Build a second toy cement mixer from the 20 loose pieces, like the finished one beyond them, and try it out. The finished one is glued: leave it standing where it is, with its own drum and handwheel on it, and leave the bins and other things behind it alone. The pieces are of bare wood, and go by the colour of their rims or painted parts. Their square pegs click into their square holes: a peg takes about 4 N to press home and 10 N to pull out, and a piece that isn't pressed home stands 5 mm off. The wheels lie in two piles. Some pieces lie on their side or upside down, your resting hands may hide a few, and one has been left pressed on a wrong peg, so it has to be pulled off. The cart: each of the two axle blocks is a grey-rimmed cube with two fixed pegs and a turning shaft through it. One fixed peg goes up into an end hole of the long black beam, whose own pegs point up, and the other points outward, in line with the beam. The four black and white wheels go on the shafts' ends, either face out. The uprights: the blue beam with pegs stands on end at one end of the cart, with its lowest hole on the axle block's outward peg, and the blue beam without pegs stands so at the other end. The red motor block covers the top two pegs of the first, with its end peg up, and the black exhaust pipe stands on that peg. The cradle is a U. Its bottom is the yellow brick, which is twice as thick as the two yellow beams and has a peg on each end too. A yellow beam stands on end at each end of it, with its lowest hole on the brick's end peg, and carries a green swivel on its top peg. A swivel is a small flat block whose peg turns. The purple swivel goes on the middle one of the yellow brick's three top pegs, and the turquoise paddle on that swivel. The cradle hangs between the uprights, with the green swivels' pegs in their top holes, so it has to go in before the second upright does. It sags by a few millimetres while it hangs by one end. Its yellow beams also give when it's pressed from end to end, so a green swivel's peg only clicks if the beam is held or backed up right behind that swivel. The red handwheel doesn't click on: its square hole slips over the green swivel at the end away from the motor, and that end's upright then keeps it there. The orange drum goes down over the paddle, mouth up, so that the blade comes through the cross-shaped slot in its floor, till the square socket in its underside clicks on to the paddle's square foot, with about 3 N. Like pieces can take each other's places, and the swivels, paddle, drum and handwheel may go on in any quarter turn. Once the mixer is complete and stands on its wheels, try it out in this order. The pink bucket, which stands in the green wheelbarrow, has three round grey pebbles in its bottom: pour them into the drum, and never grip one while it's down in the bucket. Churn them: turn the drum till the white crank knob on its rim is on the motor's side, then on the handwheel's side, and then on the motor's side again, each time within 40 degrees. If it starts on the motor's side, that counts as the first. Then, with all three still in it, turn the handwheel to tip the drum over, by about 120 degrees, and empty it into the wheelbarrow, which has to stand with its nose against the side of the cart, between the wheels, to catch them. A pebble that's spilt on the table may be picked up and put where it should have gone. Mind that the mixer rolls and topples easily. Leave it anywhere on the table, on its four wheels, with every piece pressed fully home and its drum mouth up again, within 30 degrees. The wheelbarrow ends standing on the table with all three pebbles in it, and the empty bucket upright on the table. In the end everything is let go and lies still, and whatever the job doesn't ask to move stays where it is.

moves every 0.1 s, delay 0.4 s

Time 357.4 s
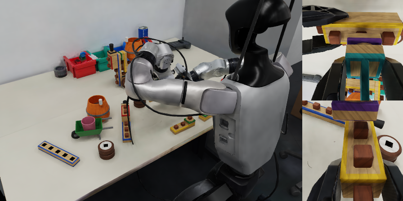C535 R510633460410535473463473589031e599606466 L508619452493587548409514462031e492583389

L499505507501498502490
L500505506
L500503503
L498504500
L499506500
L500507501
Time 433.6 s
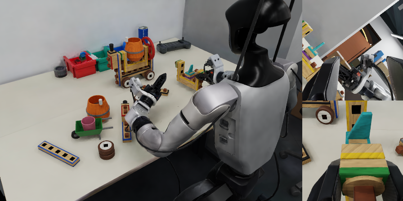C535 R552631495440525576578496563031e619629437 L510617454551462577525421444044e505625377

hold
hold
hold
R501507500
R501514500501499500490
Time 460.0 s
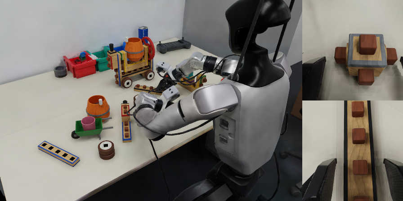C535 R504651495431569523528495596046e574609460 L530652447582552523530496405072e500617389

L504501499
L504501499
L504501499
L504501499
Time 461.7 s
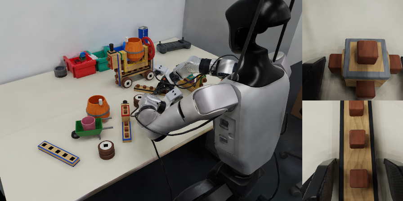C535 R503654496432569524528494596032e571608458 L532654447582552523529496404059e501618389

R502502502500501499469 L500500500500500500460
R501501501
hold
hold
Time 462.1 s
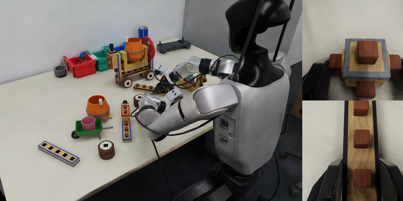C535 R502654496432569523527494596031e571608458 L532654447582552523529496404057e501618389

hold
hold
hold
hold
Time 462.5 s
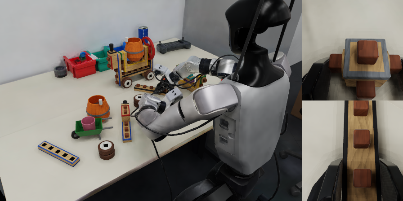C535 R503654496432569524527494596031e571608458 L532654447582552523529496404057e501618389

R501487499
R502473498500499501490
R511462486499491501490
R519461473497484501490
R527457460497476502490
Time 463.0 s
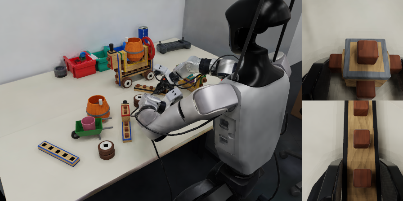C535 R503653496433570524527493596031e573607459 L532654447582552523529496404057e501618389

R528454449496471503490
R532451446496469503490 L500489500
R533451446496469502490 L499477501
R535472446496468502490 L494466512499494501490
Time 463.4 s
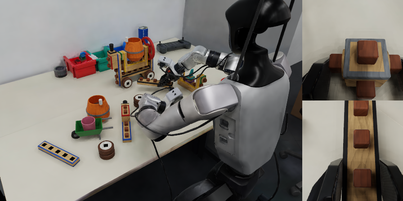C535 R509640491430569515514492599031e582605464 L532654447582552523529496404057e501618389

R536492446496468503490 L490461524499488501490
R529511456496474503490 L488484529498485501490
R521519466497479503490 L487507528497485501490
R510512481498488502490 L489507521498489501490
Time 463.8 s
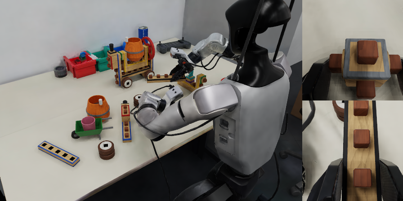C535 R520626474429569487478495597031e595601468 L531649448581553523530495405057e500617389

R506505478495489501490 L487495516499491503490
R504500475492490500490 L485490513501492504490
R505500474491490499490 L486492511502493503490
R506502474491491498490 L487493512504493503490
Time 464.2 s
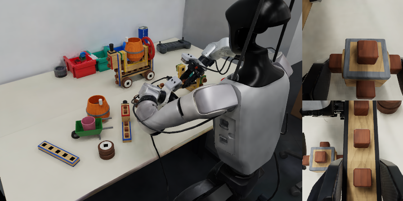C535 R527631468430567478461490592031e604601467 L531647454580553529540490409057e499615392

R506502474491491498490 L487493512504494503490
R506502474490491498490 L487493512504494503490
R506502475490491498490 L487493512504494502490
R506502475490491498490 L488493512504494502490
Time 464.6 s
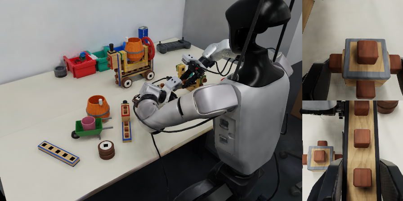C535 R527630468429567478461488591031e605601467 L531646454578555529541488410057e500615392

R506502475490491498490 L488492512504494502490
R506502475490491498490 L488492512504494502490
R506502475490491498490 L488492512504494502490
R506502475490491498490 L487493512504494503490
R506502475490491498490 L488493512504494503490
R506502475490491498490 L487493512504494503490
R506502475490491498490 L487493512504494503490
R506502474490491498490 L487493512504494502490
R506502475490491498490 L487493512504494502490
R506502475490491498490 L487493512504494503490
R506502475490491498490 L488493512504494503490
R506502475490491498490 L488493512504494502490
R506502474490491498490 L487493512504494502490
R506502474490491498490 L487493512504494503490
R506502475490491498490 L488493512504494503490
R506503475490491498490 L488493511504494502490
R506503474490491498490 L487493512503494502490
R506502475490491498490 L487493512504494502490
R506502475490491498490 L487493512504494502490
R506502475490491498490 L488493512504494503490
R505502474490491498490 L488493512504494503490
R506502475490491498490 L488493512504494503490
R506502475490491497490 L487493512503494503490
R506502475490491497490 L487493511503494502490
R506503475490491497490 L487493511504494502490
R506503475490491498490 L487493511504494502490
R506503475490491498490 L487493511504495502490
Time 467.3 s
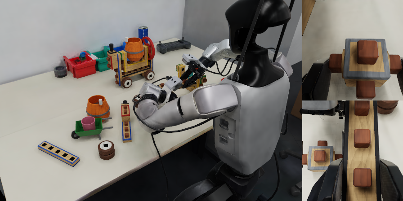C535 R527630468429567479461487591031e605601467 L531646454578555529542489410057e500615392

R506503475490491498490 L487494511503494503490
R506503475490491498490 L488493511504495503490
R506503475490491497490 L488493511504494503490
R506503475490491497490 L487494512504494503490
R506503475490491497490 L487494512503494503490
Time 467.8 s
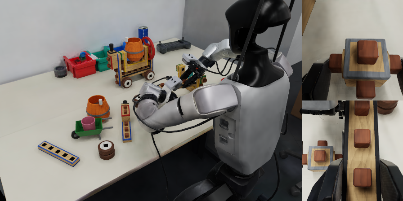C535 R526630468429567479461487591031e605601467 L531646454578555529542489410057e500614392

R507503475490491497490 L487494511503494502490
R507503475490491497490 L488493511503495502490
R507503475490491497490 L488493511504495502490
R506503475490491498490 L488493511504494502490
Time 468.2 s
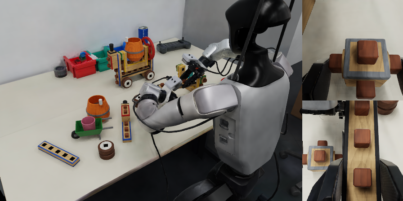C535 R526630468429567479461487591031e605601467 L531646454578555529542489410057e499614392

R506503475490491498490 L488493512504494503490
R506503475490491497490 L488494512504494503490
R507503475490491497490 L487494512503494503490
R507503475490491497490 L487494512503494502490
R506503475489491498490 L488494511503494502490
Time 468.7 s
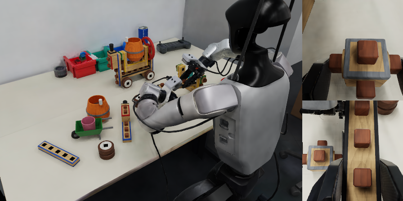C535 R526630468429567479461487591031e605601467 L531646454578555529542489410057e499614392

R506503475489491497490 L488493511504494502490
R506503475490491498490 L488493511504494503490
R507503475490491497490 L488493512504494503490
R506503475490491498490 L487494511503494503490
R507503475490491497490 L487494512503494502490
R507503475490491497490 L488494512503494502490
R507503475490492497490 L488494511504495502490
R506503475490491498490 L488493511504495502490
R507503475490491497490 L488493512504494503490
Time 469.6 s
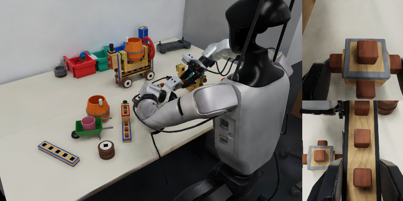C535 R526630468429567479461487591031e605601467 L531646454578555529542489410057e499614392

R506503475490491497490 L488494512504494503490
R507503475490491497490 L488494512503494503490
R507503475490491498490 L487494512503494503490
R507503475490491498490 L488494511503494503490
R506503475490491498490 L488493512504494502490
R506503475490491497490 L488493512504494502490
R506503475490491497490 L487494512504494503490
R507503475490491497490 L488493512504494503490
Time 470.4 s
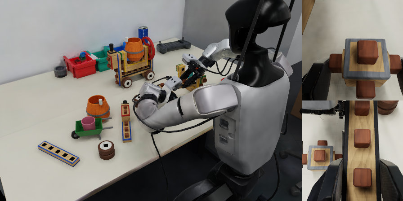C535 R526630468429567479461487591031e605601467 L531646454578555529542489410057e499614392

R506503475490491497490 L488493512504494503490
R506503475490491497490 L488494512504494502490
R506503475490491497490 L487494512504494502490
R507503475490491498490 L488494511504494502490
R507503475490491498490 L488493511504495502490
R506503475489491498490 L488493511503495503490
R506503475490491497490 L488493512504495503490
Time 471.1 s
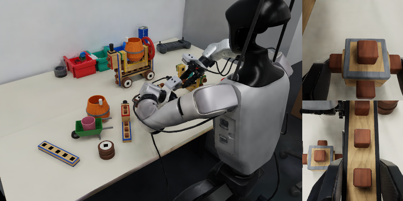C535 R526630468429567479461487591031e605601467 L531646454578555529542489410057e499614392

R506503475490492497490 L488493512504494503490
R507503475490492497490 L488493512504494503490
R507503475490492497490 L488493512504494503490
R506503475490491498490 L487494512503494503490
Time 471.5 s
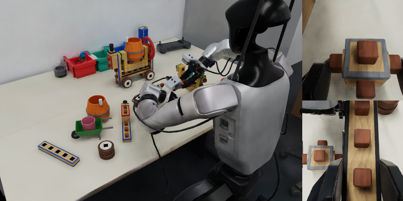C535 R526630468429567479460487591031e605601467 L531646454578555529542489410057e499614392

R506503475489491498490 L487494512503494503490
R506503475489491498490 L488494512504494502490
R506503476490491497490 L488493512504495503490
R507503475490491497490 L488493512504495502490
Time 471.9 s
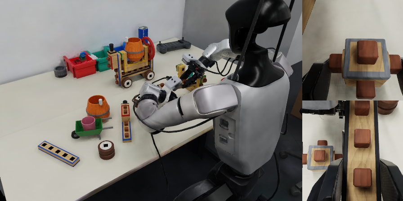C535 R526630468429567479461487591031e605601467 L531646454578555529542489410057e499614392

R507503475490491497490 L488493511504494502490
R507503475490491497490 L489493511504494502490
R506503475490491497490 L488493511504494503490
R506503475490491497490 L488494511503494503490
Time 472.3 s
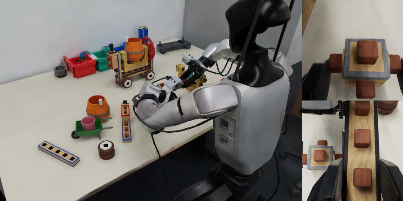C535 R526630468429567479461487591031e605601467 L530646454578555529542489410058e499614392

R507503475490491498490 L488494511503494503490
R507503475490492498490 L488494511503494502490
R506503475490492498490 L488494512504494502490
R506503475490491497490 L487494512504495502490
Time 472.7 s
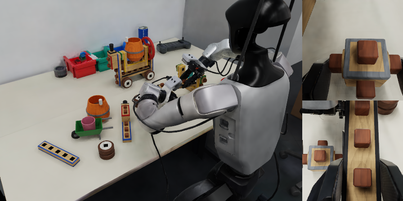C535 R526630468429567479460487591031e605601467 L530646454578555529542489410058e499614392

R506503475489491497490 L488493512504495502490
R507503475489491497490 L488493511504495503490
R507503475489491497490 L488493511503494503490
R506503475490491497490 L488493511503494503490
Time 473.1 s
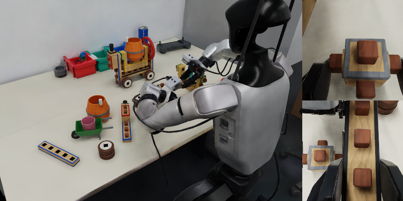C535 R526630468429567479461487591031e605601467 L531646454578555529542489410058e499614392

R506503475490491498490 L487494511503494503490
R506503476490491498490 L487494512504494503490
R506502475490491498490 L487494512504494503490
R506502475490492498490 L487493512504494503490
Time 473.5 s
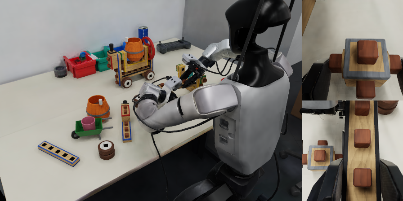C535 R526630468429567479461487591031e605601467 L531646454578555529542488410058e500614392

R506503475490492497490 L488493512504494503490
R506502475490491498490 L488493512504494503490
R506503475490491497490 L487493512504494503490
R506503475490491498490 L487493511504495503490
R506503475490491498490 L487493511504495503490
R506502475490491498490 L487493511504495503490
R506503475490491497490 L485491519507498503490
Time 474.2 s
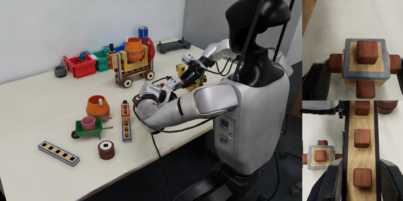C535 R527630468429567479461487591031e605601467 L531646454578555529542488410058e500614393

R506503475489491497490 L482488527510501504490
R507503475489491497490 L479487534513503505490
R507504470488490497490 L478486535514503506490
R507504465487488497490 L481487528511500505490
R507505461486487497490 L483488521508496504490
R507505459485486497466 L486488516506493502490
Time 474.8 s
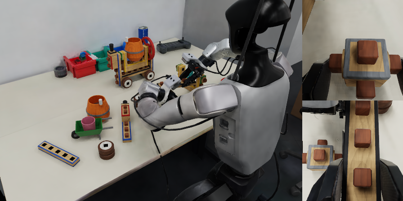C535 R526629470428567482463485592032e605601467 L530646457580554527537491408058e501614396

R507505460485486497466 L487488516505492502490
R507505460485486497466 L487488517505492502490
R507505460485486497490 L487489516505492502490
R507505460485486497490 L487489516505492502490
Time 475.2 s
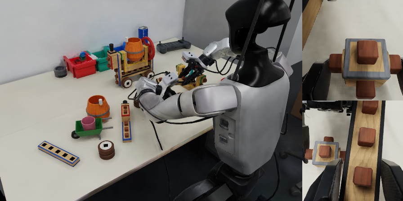C535 R526629473427567486466482592035e605600467 L528645461580555524529498404058e503613402

R507505460485486497490 L487488516506493502490
R505504466487487497490 L489490514505493502490
R504503472489489498490 L491491511504494501490
R503503478491491498490 L494493508503495501490
R501503483493493498490 L495495505502496501490
R500502488494495499490 L496496503502497501490
R499502494496497499490 L498496502502498501490
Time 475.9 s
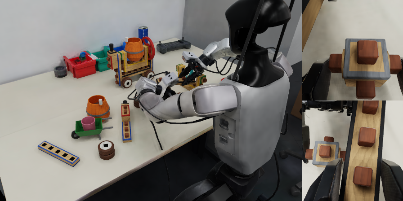C535 R526629473427567486466483592035e605600467 L528645461580555524530499405058e503613402

R498501500498499500490 L501497500501500500490
R497500506500501500490 L503498498
R498500505 L504497499
R499499502 L503496501
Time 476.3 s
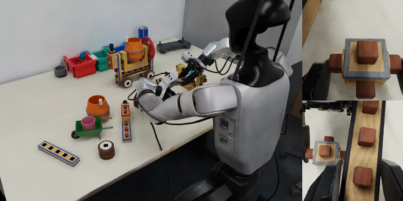C535 R526629472428567484464484592035e604600467 L527646460580555525531498405058e503613401

R500499501498500501468 L501496502
R500499500498500501468 L500497502
R500498500498500501468 L500497502
L500497502
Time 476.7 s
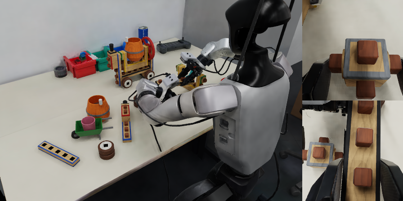C535 R525630473428568484464483592033e603601467 L528646459580555525531498405058e502614400

L500497502
L500497502
L500497502
L500497502
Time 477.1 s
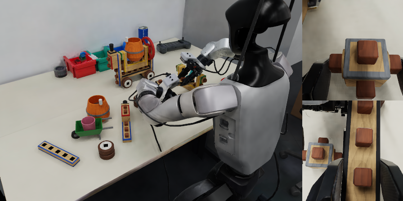C535 R525630473428568484464484592032e603601467 L528646459580555525531498405058e502614400

L499498501
hold
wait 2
R498494506 L498499500
R496489512500501500490 L497498500500499500490
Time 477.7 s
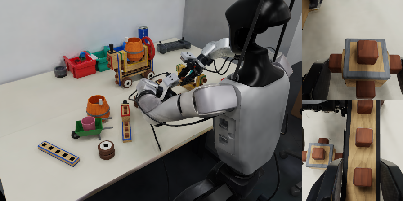C535 R525630473428567483464484592032e603600467 L528645460580555525531499405058e502613400

R496490511 L487493496502490498490
R498497508 L477489492504482496490
R502502506 L465482488507473494490
R501502505 L463476488510468492490
R512495501501503498490 L457471487512465492490
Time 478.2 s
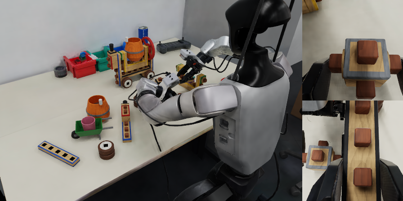C535 R524626474427566481463485592032e602600468 L527645460579554528534500406058e501613396

R522489496500504497490 L456469488513464492490
R543494486498507495490 L453467489514463493490
R555502479497509494490 L452467488514463493490
R549528481497508495490 L450467486513463493490
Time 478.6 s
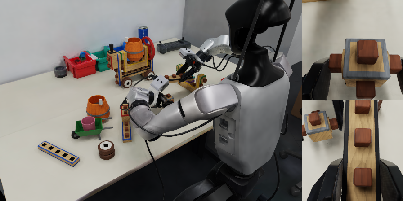C535 R525626474428567482463486592032e605599467 L513640453566546560566503425058e497613379

R531545484499505498490 L449467486513463494490
R515552492501503501490 L449467485513463494490
R511548501505503500490 L450469484513463494490
R506533503504501500490 L456473485511468495490
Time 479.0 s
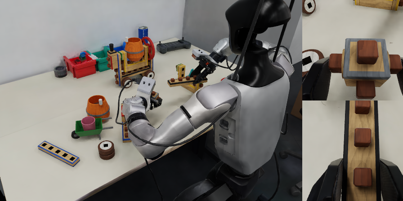C535 R542629468433572483470494595031e616599464 L498633447535532588593503462058e499611363

R505520504503502499490 L462477486509473497490
R503509505502501499490 L477486491505484499490
R503506503 L489494495502492500490
R503505503 L496499497
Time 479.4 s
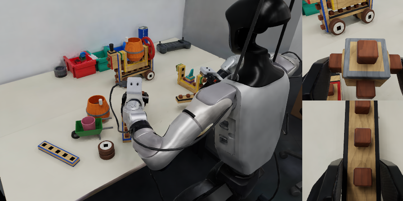C535 R547645464431571483472496596031e623603458 L483624441496518598600498505058e503610354

R503504502 L498501497
R503504502502502498490 L498501497
R503504502 L499502497
R503504502 L499503497
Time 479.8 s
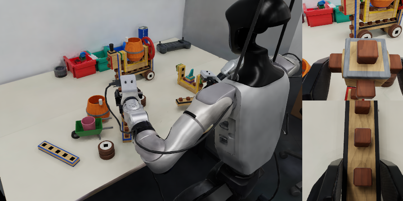C535 R547647465431570484473494596031e623604458 L478620440483513598598496518057e504610352

R503504502 L499503497
R503504502 L498503497
R503504502 L498503497
R503504502 L498503497
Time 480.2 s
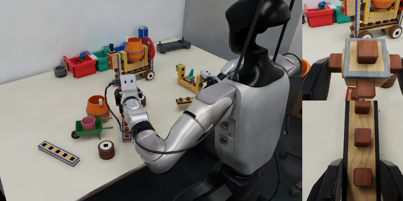C535 R547647465431570485473494596031e623604458 L478620440483513598598496518057e504610352

R503504502 L498503497
R503504502 L498503497
R503504502 L499503498
R503504502 L499502498
R503503501
R502502501
R502502501
R502502501
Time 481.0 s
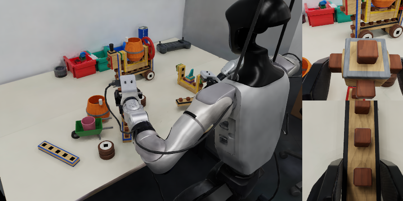C535 R547647465431571485473494596031e623604458 L478620439482513597598496519057e504610352

R502502501
R502502501
R502502501
R502502501
R502501501
R501501501
R501501501
R501508502500501500490
R501515502501503500490
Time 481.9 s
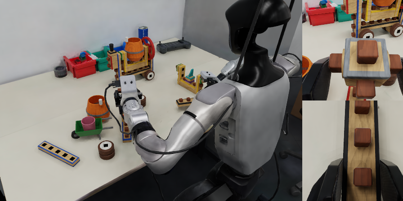C535 R547647465431571486474494596031e623605457 L477621439482514597598496519057e504610352

R501518502501503501490
R500516502
R500512502
R500511502501501500490
R501507501
R501504501
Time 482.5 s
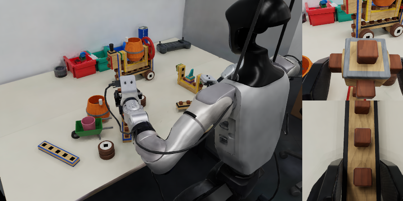C535 R547652465431571487476494597031e623607456 L477621439482514597598496519057e504610352

R501503500
R501503500
R501503500
R502503500
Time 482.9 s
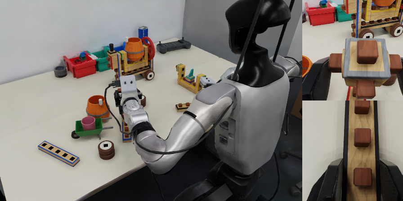C535 R547654466430570488476493597031e623608456 L477621439482514597598496519057e504610352

R501503500
R501502500
R502502500
R502502500
R501502500
R501502500
R502502500
R502502500
R501502500
R501502500
R502502500
R502502500
R501502500
R501502500
R502502501
R502502500
R501502500
R501502500
R502502500
R502502500500501499515
R501502500500501499515
R501502500500501499513
R502502499
R502502499
R502502499
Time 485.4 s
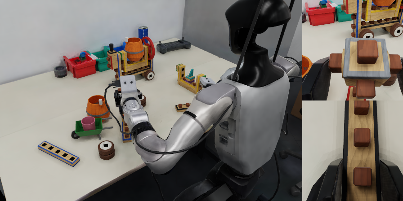C535 R547654466430570489477492597037e623608456 L477621439482514597598496519057e504610352

R502502499
R502502499
R502502499
R502502499
R502502499
R501501499
R501501499
R502502499
R502502499
R501501500
R509492501
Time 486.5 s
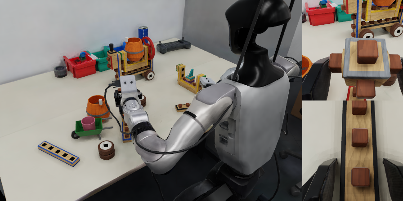C535 R547654466430570490477492597044e623608456 L477621439482514597598496519057e504610352

R516482502
R499473499498500501500
R472467495498500504500
R457475490497500504500
R459486490498501501500
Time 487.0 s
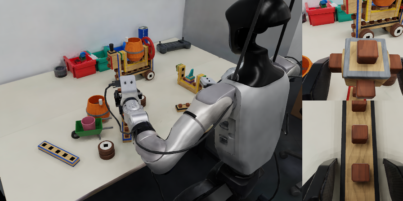C535 R549654467431572490478492597044e623608456 L477621439482514597598496519057e504610352

R476496493
R492501498
R501501502
R499498502
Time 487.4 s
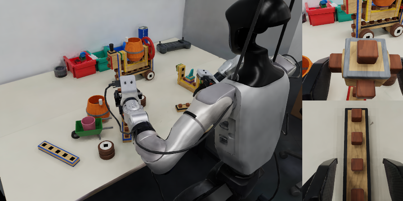C535 R539644464428569488477494597045e619607459 L477621439482514597598496519057e504610352

R498497501
R498497502
R498497502
R498497502
